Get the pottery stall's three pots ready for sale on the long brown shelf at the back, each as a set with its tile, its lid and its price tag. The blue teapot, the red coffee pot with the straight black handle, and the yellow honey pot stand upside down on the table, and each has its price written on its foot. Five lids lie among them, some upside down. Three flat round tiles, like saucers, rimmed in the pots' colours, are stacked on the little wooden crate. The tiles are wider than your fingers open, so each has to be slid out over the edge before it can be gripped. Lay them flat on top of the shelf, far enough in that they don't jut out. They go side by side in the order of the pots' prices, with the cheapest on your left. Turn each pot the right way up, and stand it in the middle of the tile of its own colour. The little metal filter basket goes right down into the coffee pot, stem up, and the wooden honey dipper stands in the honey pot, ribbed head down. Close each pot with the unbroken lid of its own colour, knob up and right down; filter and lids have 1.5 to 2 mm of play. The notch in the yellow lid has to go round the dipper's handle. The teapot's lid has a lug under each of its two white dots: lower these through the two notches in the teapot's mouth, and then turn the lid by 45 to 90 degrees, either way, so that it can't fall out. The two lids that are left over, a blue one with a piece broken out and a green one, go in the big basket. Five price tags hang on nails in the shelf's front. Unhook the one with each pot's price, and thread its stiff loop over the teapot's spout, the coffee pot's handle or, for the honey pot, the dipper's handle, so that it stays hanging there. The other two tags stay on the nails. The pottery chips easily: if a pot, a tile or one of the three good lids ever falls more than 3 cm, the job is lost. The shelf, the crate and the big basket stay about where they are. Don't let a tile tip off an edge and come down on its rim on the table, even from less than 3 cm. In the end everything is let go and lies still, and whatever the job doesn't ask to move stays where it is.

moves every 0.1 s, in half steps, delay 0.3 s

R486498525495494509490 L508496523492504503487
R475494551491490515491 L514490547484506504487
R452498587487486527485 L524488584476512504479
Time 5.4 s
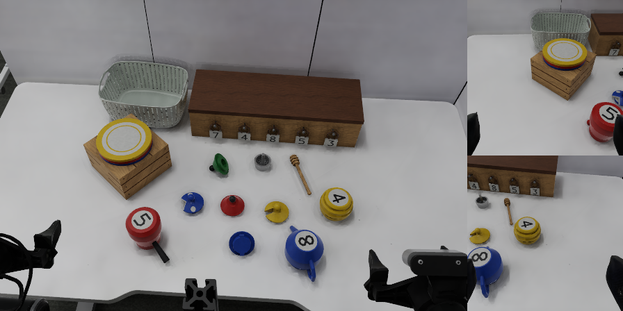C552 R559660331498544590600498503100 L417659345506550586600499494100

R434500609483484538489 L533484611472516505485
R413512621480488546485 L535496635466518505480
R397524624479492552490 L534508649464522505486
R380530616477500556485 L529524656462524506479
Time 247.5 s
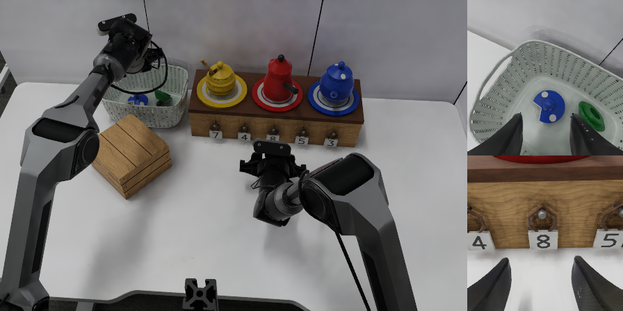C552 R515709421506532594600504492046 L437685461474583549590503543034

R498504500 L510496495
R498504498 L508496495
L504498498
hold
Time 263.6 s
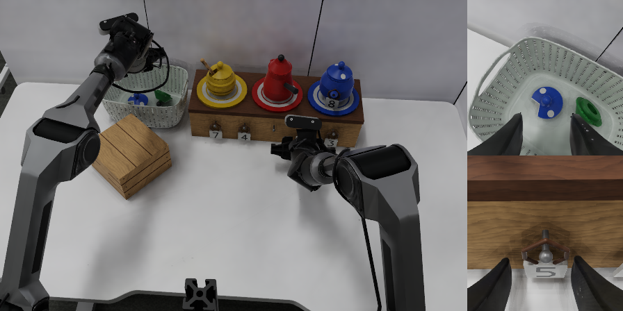C552 R534714431507554584600502491045 L439684460475584548590503543034

hold
hold
R500500500500500500460
R500500500500500500460
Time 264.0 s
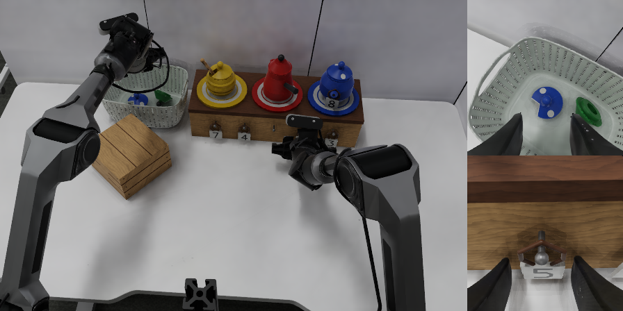C552 R534714431506554584600503491045 L439684460475584548590503543034

R500500500500500500470
R500500500500500500472
R500494500500502498472
R502488500498502498472
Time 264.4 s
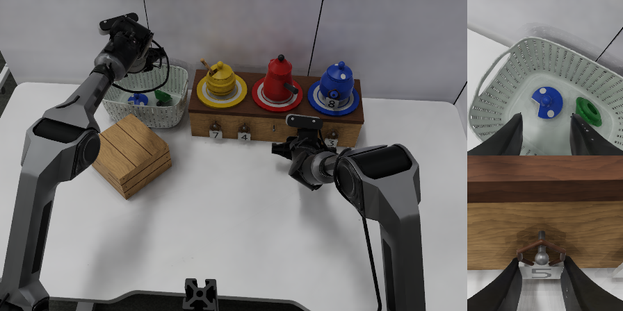C552 R534714431506554584600503491029 L439684460475584548590503543034

R500486500
R500482500
R500482500
R498484500
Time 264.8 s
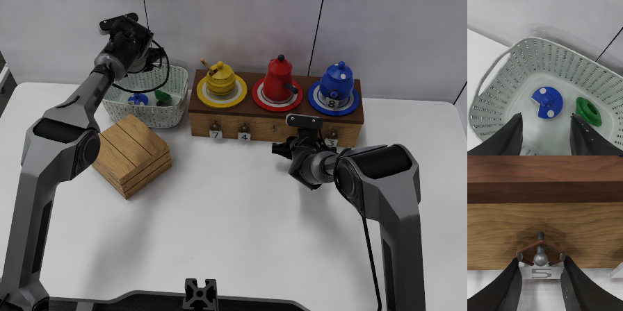C552 R534715431507555583600501490029 L439684460475584548590503543034

R495484484
R491486469
R490486459502498502490
R490486455
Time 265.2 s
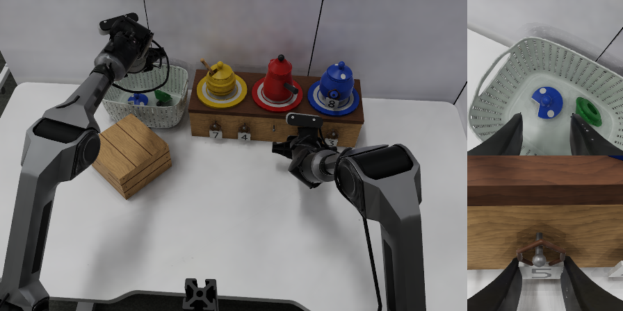C552 R534714431508556583599501490029 L439684460475584548590503543034

R494466458502490500490
R497442466504482498490
R489412471500468500490
R483396469494456503490
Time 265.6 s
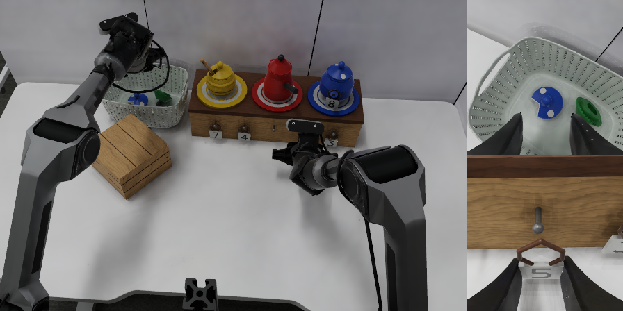C552 R534713424506557582600502491029 L439684460475584548590503543034

R483398471480452502490
R485406473470454501490
R491420487465460495490
R498428498465466491490
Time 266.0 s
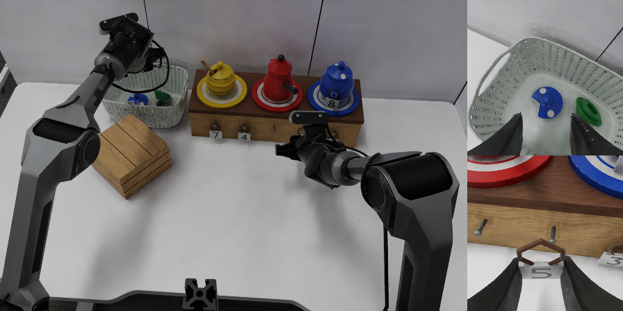C552 R531697420488558580599504512029 L439684460475584548590503543034

R503442514469472487490
R506452526472474485490
R503476530481478486490
R501494528487482485490
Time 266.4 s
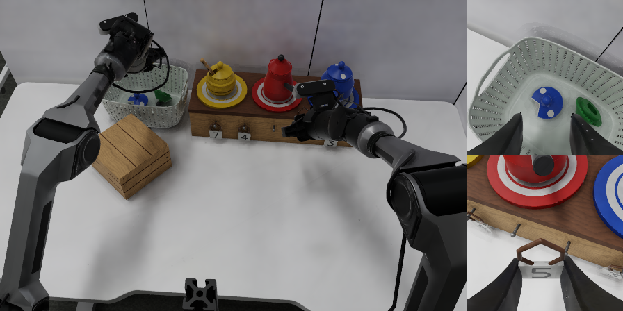C552 R530685419474571566595506530029 L439684460475584548590503543034

R499502514493488491490
R499504506497494494490
R500500500
hold
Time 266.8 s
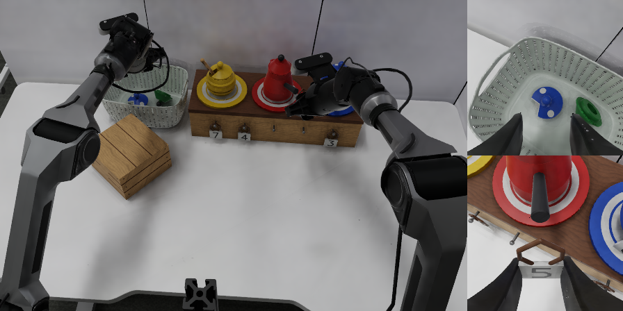C552 R531680424473579555592504540029 L439684460475584548590503543034

hold
hold
R494500503
R491500507500498500490
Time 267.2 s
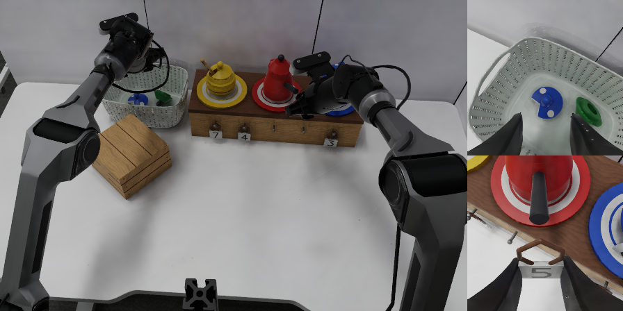C552 R531681424473580554591503541029 L439684460475584548590503543034

R489504511
R487506513
R487506513
R487506511
R488504505
R490502501
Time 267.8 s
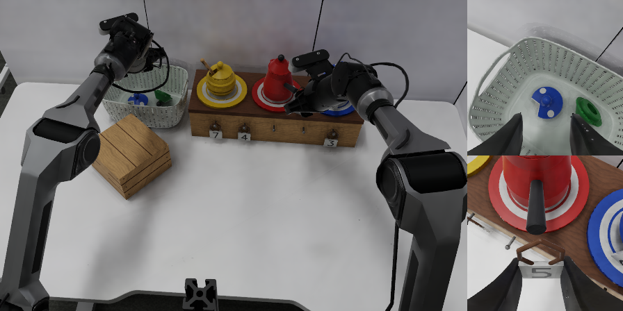C552 R531681427473580554591502542029 L439684460475584548590503543034

R490502501
R488502503
R487504507
R485506511
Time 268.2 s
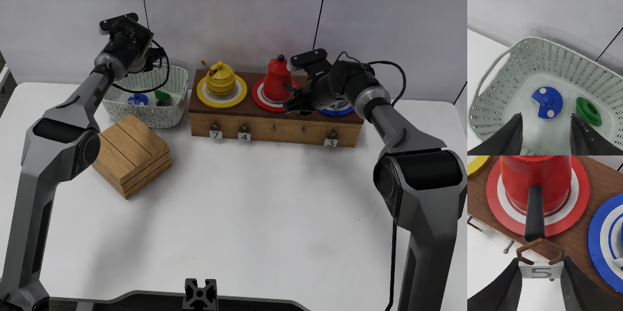C552 R531682428473580554591502542029 L439684460475584548590503543034

R485508513
R485508513
R483508514
R483506516
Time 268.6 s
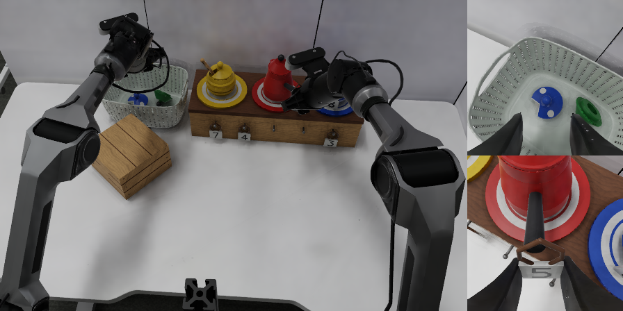C552 R530682430473580554591502542029 L439684460475584548590503543034

R485504509
R487504509
R485504509
R485506509
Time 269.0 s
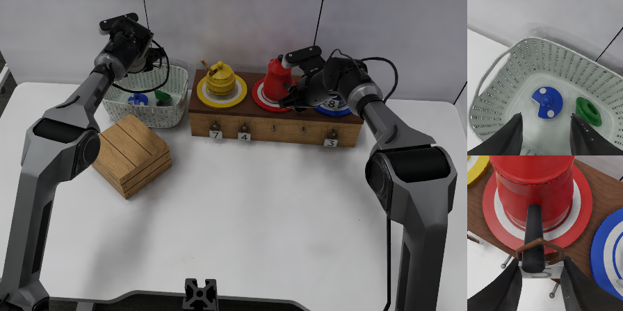C552 R528684433473580554591502542029 L439684460475584548590503543034

R487506509
R487504507
R488502503
R490500501
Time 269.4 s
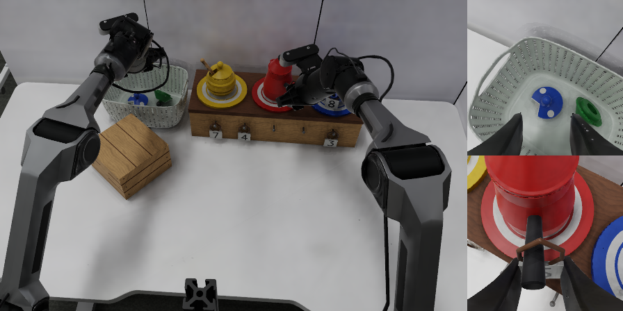C552 R527684434473580554591502542029 L439684460475584548590503543034

R490500499
R490500499
R492500499
R492500497
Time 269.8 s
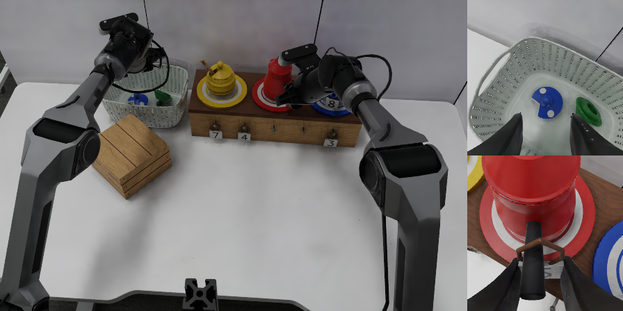C552 R527685435473580554591502542029 L439684460475584548590503543034

R494500499
R496500498
hold
hold
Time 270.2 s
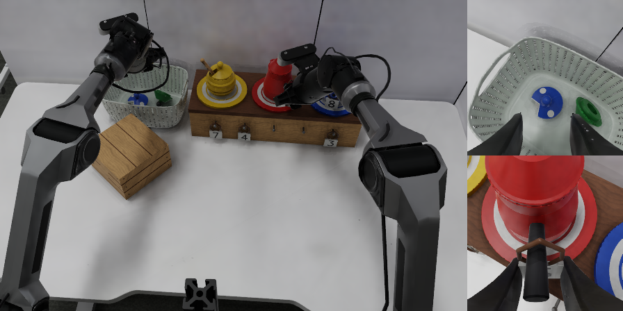C552 R526685435473580554591502542029 L439684460475584548590503543034

hold
R500500500500498500518 L523492488504504502500
R500500500500498500518 L544484478506508501500
R500500500500498500514 L576484451511514507506
L596488431515518515506
L610502409520524522505
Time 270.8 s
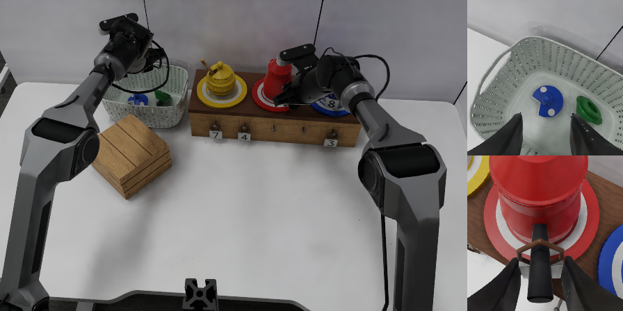C552 R526685435473580554591503542037 L439684458475584549591503542034

L615514399523530526500
R507488491 L621530398524536524505
R513474485500502502500 L625540402524540520500
R516462476 L631552417521540508500
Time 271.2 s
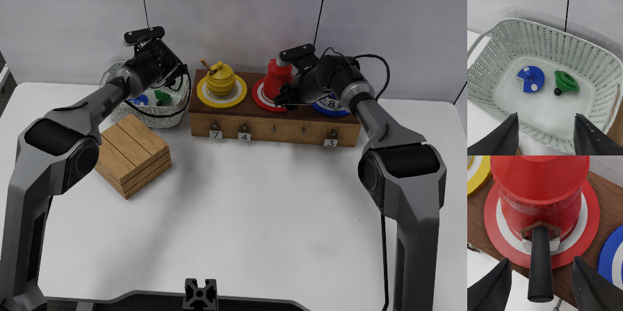C552 R526685435473580553590502543045 L456682444472576559595511531041

R517452472 L636560431518538500500
R518456474 L634570451511532491500
R516464476 L633582463505528487500
R512478483 L617590479498520484500
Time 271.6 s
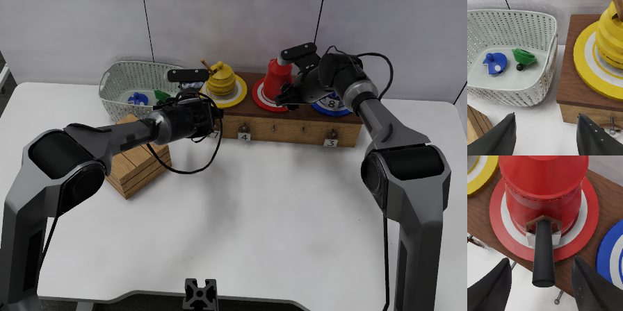C552 R527681432472580553590502543045 L476689429482566573598515511044

R511490489 L604584490496512482500
R507496493 L578564501496506484500
R506496495 L558548502497504488500
R506496495 L534530501497502494500
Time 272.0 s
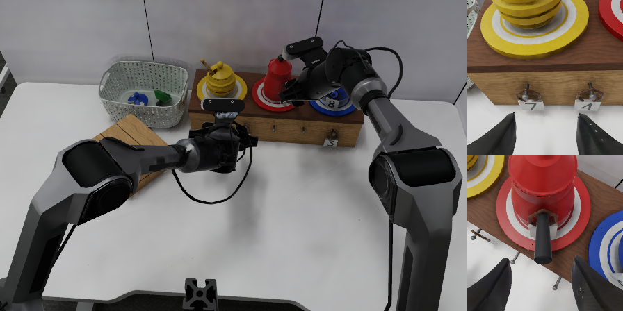C552 R528676430472580554590502543045 L495700425496566575600508499044

R506496495 L518518496
R506496497 L510512495
R504496500 L507512493
L507512493
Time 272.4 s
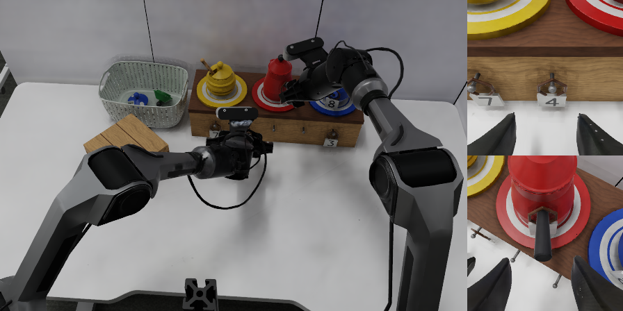C552 R528677430472580553590503543045 L503707426501566575600502497044

L507512493
L505510493
L504506496
hold
